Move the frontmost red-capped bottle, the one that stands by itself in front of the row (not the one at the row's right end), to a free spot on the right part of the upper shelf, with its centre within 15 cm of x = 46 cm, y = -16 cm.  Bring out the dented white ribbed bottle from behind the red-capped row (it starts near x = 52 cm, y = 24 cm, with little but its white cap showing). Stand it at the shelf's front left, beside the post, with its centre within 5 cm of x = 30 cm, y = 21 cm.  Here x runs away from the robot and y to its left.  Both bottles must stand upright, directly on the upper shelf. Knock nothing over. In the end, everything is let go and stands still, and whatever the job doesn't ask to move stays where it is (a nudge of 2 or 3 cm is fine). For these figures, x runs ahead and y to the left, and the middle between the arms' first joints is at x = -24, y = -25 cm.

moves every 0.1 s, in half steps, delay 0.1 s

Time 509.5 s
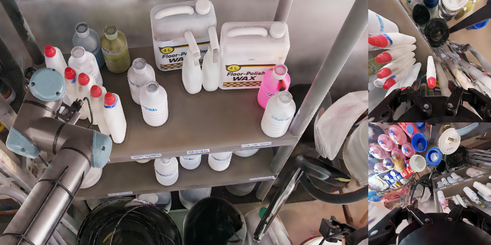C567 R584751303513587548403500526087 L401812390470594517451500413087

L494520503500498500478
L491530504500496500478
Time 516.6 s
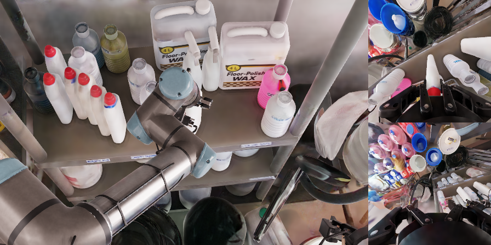C567 R584751303513587548403500526087 L504824408513594531408500539037

L505514507
L503508504
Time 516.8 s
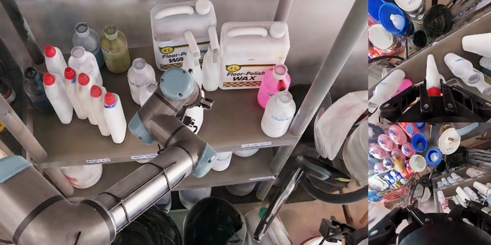C567 R584751303513587548403500526087 L505826409514594531409500541037

L501504503
hold
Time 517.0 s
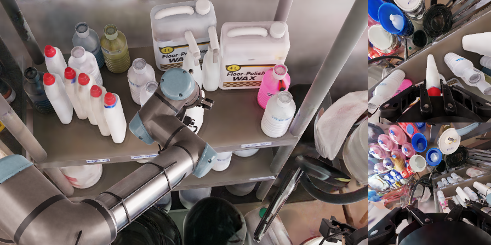C567 R584751303513587548403500526087 L505827409514594531409500541037

hold
hold
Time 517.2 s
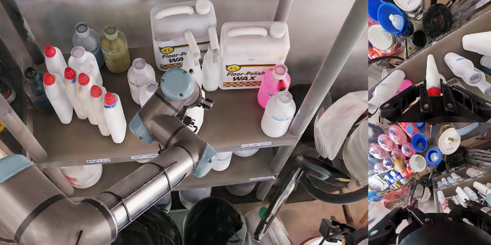C567 R584751303513587548403500526087 L505827410514594531409500542037

L498508499
L498514499
L498518499
L498522499
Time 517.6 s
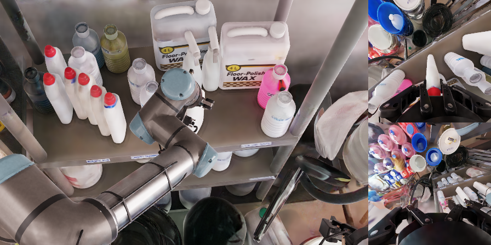C567 R584751303513587548403500526087 L505827410514594531409500542037

L499520497
L499518497
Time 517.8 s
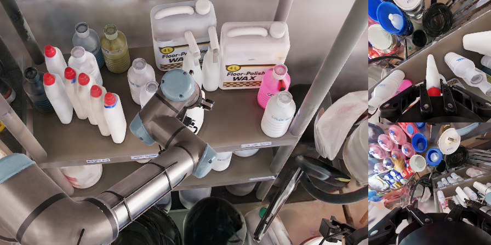C567 R584751303513587548403500526087 L505829410514594531409500542037

L499514497498500499533
L497512496498500499533
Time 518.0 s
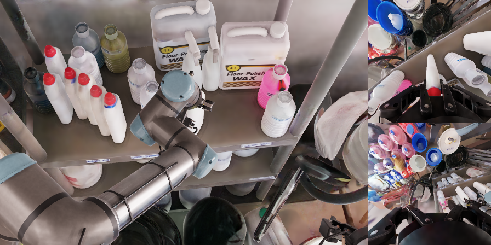C567 R584751303513587548403500526087 L505829410514594531409500542037

L497508496498500499533
L497506496500500500533
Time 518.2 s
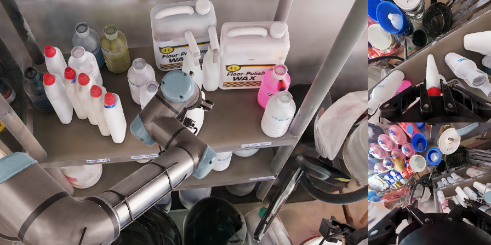C567 R584751303513587548403500526087 L505830410514594531409500542039

L499488497500500500529
L499472497500500500514
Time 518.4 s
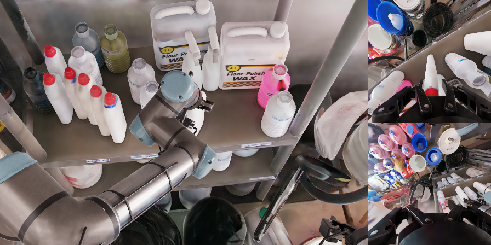C567 R584751303513587548403500526087 L505830410514594531409500542063

L498436499
L500400500
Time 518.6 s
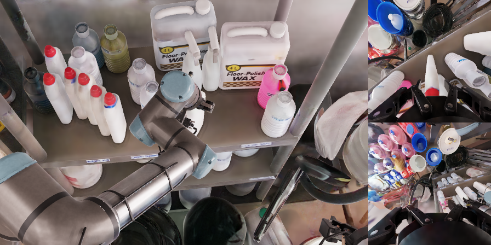C567 R584751303513587548403500526087 L505830410514594531409500542070

L500388500
L500386500
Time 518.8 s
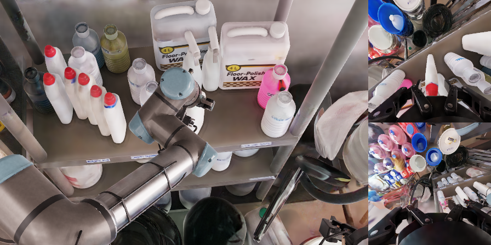C567 R584751303513587548403500526087 L505825410514594531409500542070

L500412500
L500440500
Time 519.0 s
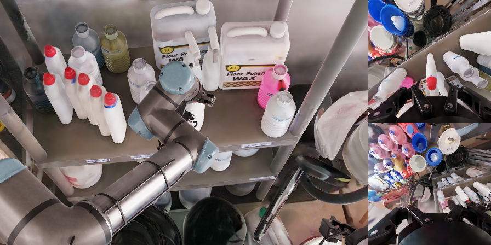C567 R584751303513587548403500526087 L505818410514594531409500542070

L500464500
L500480500
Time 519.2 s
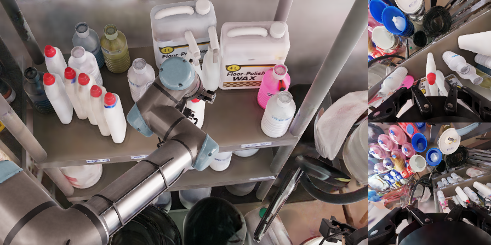C567 R584751303513587548403500526087 L505814410514594531409500542070

L500488500
L500492500
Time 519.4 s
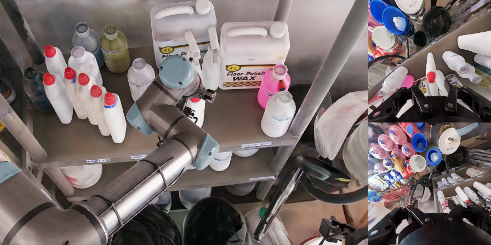C567 R584751303513587548403500526087 L505813410514594531409500542070

hold
hold
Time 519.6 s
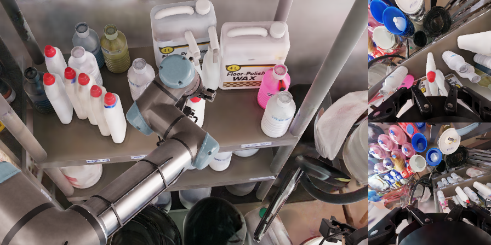C567 R584751303513587548403500526087 L505812410514594531409500542070

hold
hold
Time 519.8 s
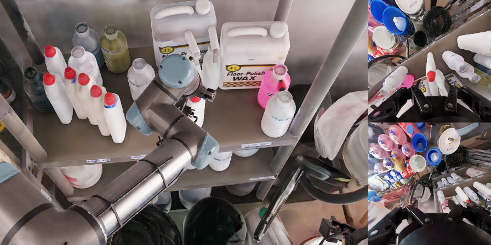C567 R584751303513587548403500526087 L505812410514594531409500542070

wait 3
L499504497
L499504497
L499504497
hold
hold
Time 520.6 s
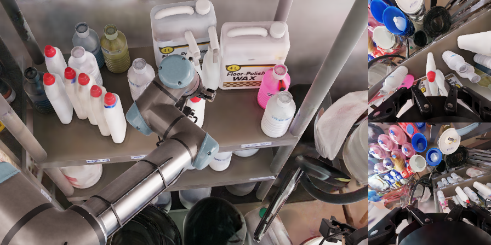C567 R584751303513587548403500526087 L505812410514594531409500542070

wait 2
L491500509
L464502533498504504500
L424504568495508509500
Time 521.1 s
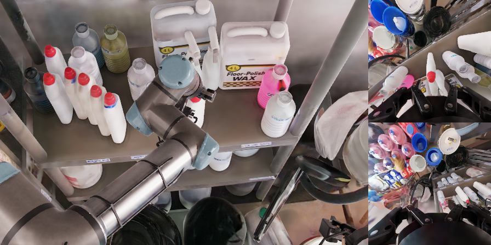C567 R584751303513587548403500526087 L505812410514594531409500542070

L374506608492514511500
L317508641488520514500
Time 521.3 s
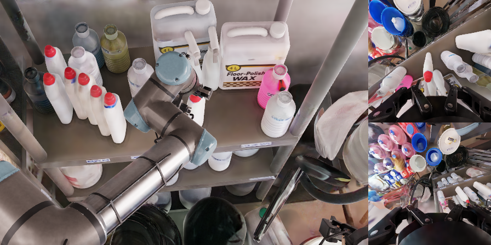C567 R584751303513587548403500526087 L501813413513594530410499543070

L266512662485524515500
L305510630488520510500
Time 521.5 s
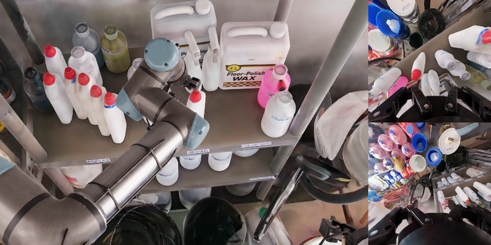C567 R584751303513587548403500526087 L491813421512595528411497546070

L273512632488522510500
L244514626487524507500
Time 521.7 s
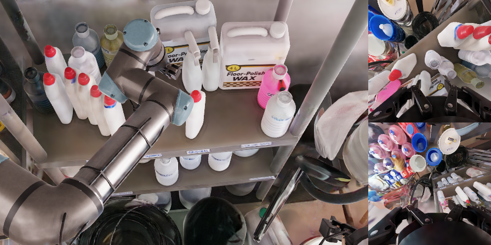C567 R584751303513587548403500526087 L478814430510596524414496551070

L291510598490520506500
L263512595489522503500
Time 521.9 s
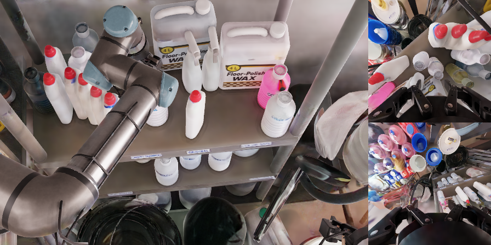C567 R584751303513587548403500526087 L464815437510597521416496555070

L251514584488522501500
L302510563491516500500
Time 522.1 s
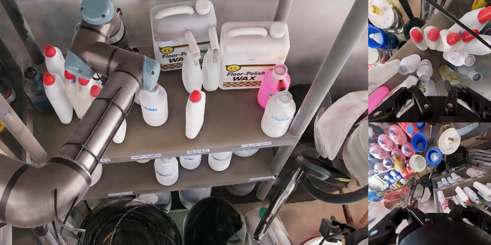C567 R584751303513587548403500526087 L451816443509598519419497558070

L298510554491516500500
L316510541494514499500
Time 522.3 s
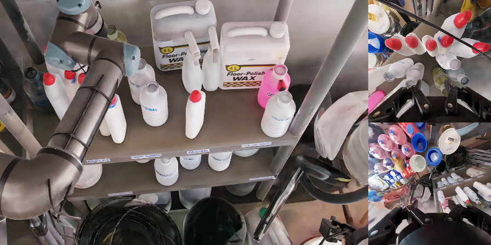C567 R584751303513587548403500526087 L437816447510598516421498562070

L346508530496512500500
L390506521496508498500
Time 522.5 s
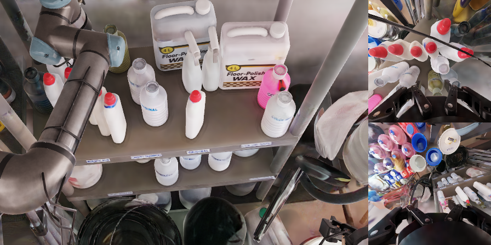C567 R584751303513587548403500526087 L426817450511598514423499564070

L433502512
L464500508
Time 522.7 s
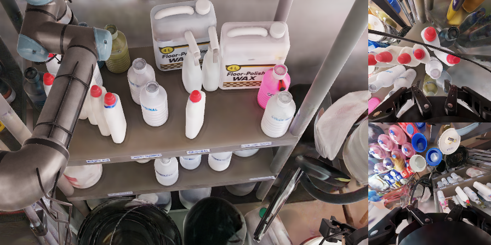C567 R584751303513587548403500526087 L419818451511599513424500565070

L482500504
L492498503
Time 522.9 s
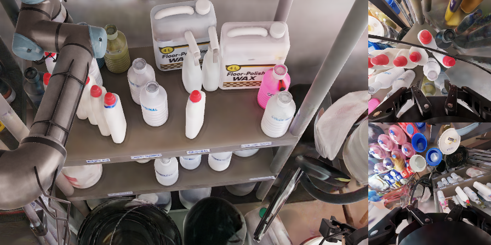C567 R584751303513587548403500526087 L416818452511599513425500566070

L495498502
hold
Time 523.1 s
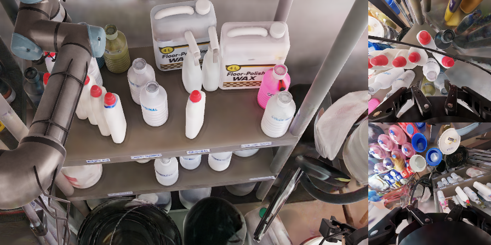C567 R584751303513587548403500526087 L416818452512599512425501566070

hold
hold
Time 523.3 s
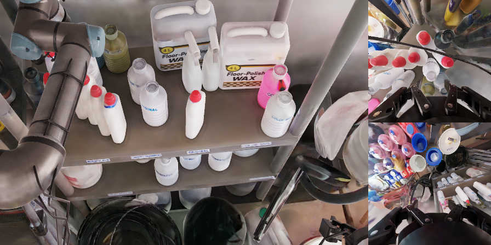C567 R584751303513587548403500526087 L415817452512599512425501566070

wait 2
L502512501
L502522501
L502532501
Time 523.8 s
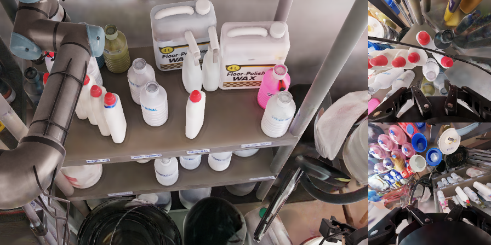C567 R584751303513587548403500526087 L415818452512598513425501566070

L502542501
L502544501
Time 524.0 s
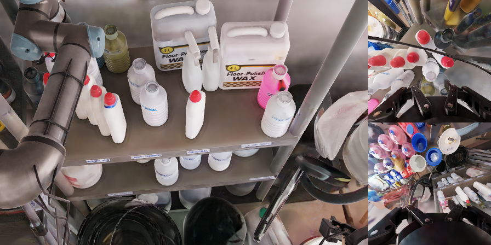C567 R584751303513587548403500526087 L415819452512598513425500566070

L502546501
L503548499
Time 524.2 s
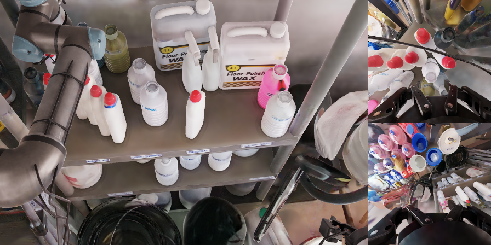C567 R584751303513587548403500526087 L415822452512598513425500566070

L503548499
L503548499
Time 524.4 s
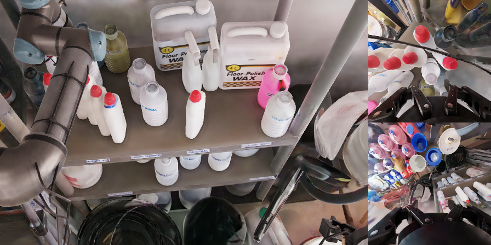C567 R584751303513587548403500526087 L415824452512598513425500566070

L503548499
L501548498
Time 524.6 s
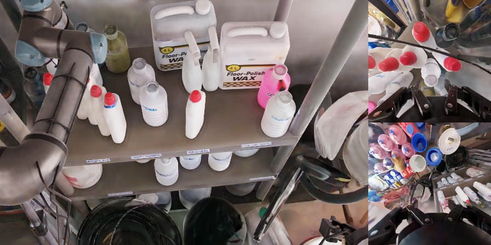C567 R584751303513587548403500526087 L415827452512598513425500566070

L501546498
L501544498
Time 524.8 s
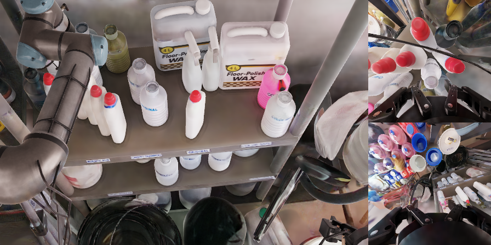C567 R584751303513587548403500526087 L415829452512598513425500566070

L501542498
L501534498
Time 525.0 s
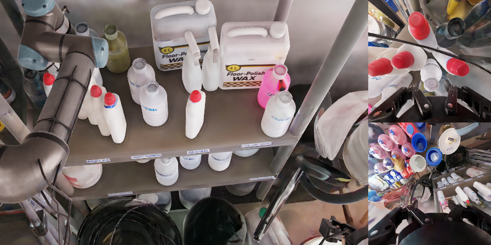C567 R584751303513587548403500526087 L415832452512598513425500566070

L501528498
L501522498500500500460
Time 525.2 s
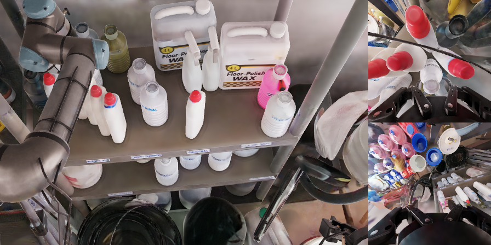C567 R584751303513587548403500526087 L415834452512598513425500566070

L501516498500500500460
L501512498500500500460
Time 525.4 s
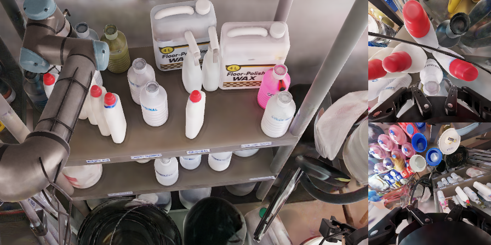C567 R584751303513587548403500526087 L415835452512598513425500566070

L501508498
L501506498500500500460
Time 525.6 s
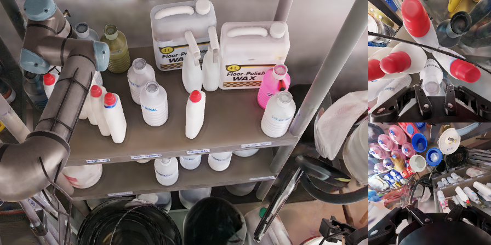C567 R584751303513587548403500526087 L415836452512598513425500566051

L501504498500500500460
L501494498499500502460
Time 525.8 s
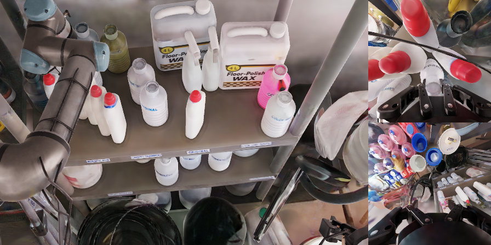C567 R584751303513587548403500526087 L416836453512598513425500566042

L500482500499500502460
L498456499499500502460
